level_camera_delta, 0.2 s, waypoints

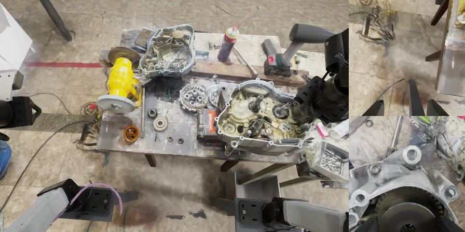R 373 488 211, 26 95 15, 66 -7 -75, 42. L -379 473 191, -4 91 40, 100 0 10, 30. Camera 723, 0 93 35, 100 0 0

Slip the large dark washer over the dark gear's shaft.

R501514500494501500458 L500500500500500500501
